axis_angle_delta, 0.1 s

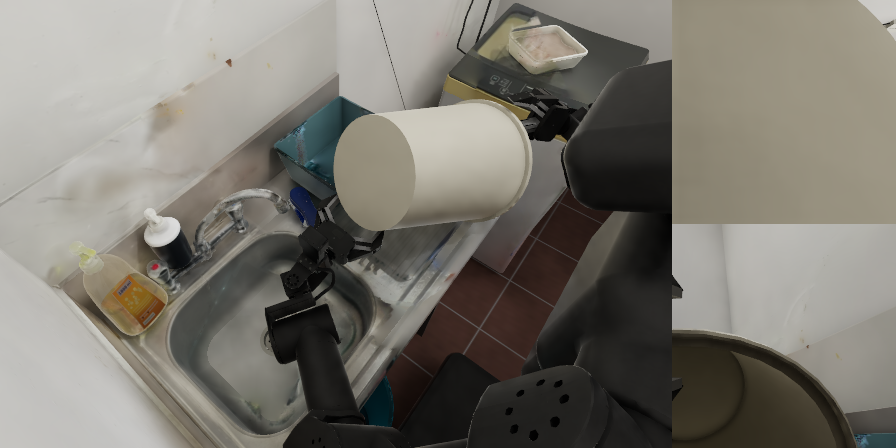R 293 -387 381, 67 69 26, 4 31 -95, 50. L 416 -60 288, -3 -98 22, -99 0 -12, 107. Camera 142 368 933, 37 -45 -81, -78 -63 -1

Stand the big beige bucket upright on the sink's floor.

right position: 0.6 0.7 0.3; rotation: 0.09 -0.54 0.84 0.4; gripper: 4.9
left gripper: 10.6
